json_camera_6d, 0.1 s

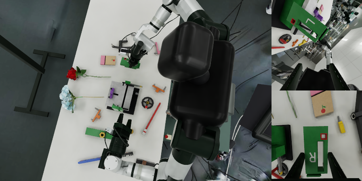R -24 -197 1244, -30 36 88, 21 -88 43, 59. L -55 158 986, 22 -86 46, -52 -51 -69, 69. Camera 1250, 0 -22 -97
{"right": {"position": [-0.024, -0.197, 1.244], "rotation": [-0.929, -0.317, -0.190, 0.210, -0.877, 0.433], "gripper": 0.059}, "left": {"position": [-0.055, 0.158, 0.986], "rotation": [-0.823, 0.088, 0.562, -0.522, -0.506, -0.687], "gripper": 0.069}}

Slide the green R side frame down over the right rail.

{"right": {"position": [-0.025, -0.198, 1.243], "rotation": [-0.929, -0.319, -0.189, 0.214, -0.877, 0.431], "gripper": 0.018}, "left": {"position": [-0.055, 0.157, 0.986], "rotation": [-0.823, 0.088, 0.562, -0.523, -0.506, -0.686], "gripper": 0.069}}
